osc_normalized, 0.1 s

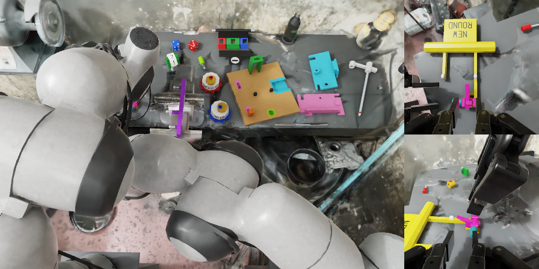R 523 280 48, 82 -29 -49, -33 -94 0, 29. L 574 243 69, 11 31 -94, 93 -38 -2, 27. Camera 72 -2 922, 39 0 -92, 2 -100 1

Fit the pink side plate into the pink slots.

[0.000, 0.000, 0.000, 0.000, 0.000, 0.000, 0.36, -0.001, -0.005, 0.030, 0.000, 0.000, 0.000, 0.42]
